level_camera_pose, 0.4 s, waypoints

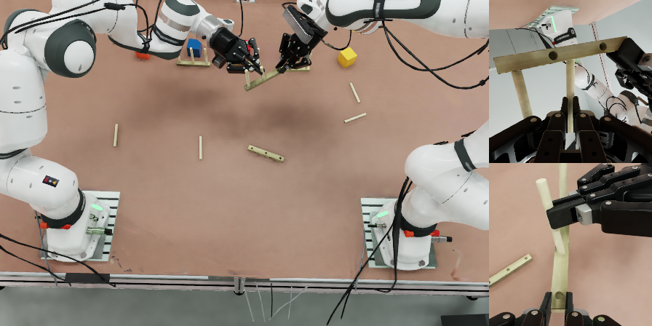R 132 926 740, -55 79 -29, -47 0 88, 17. L 61 886 698, 76 9 -65, 64 -30 71, 8. Camera 1169, 1 91 40, 100 -2 0
R533731435445579471453500588017 L515721425576509435564470571008

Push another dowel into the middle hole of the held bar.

R533732435446579471453500588000 L515721426575502434565479573000
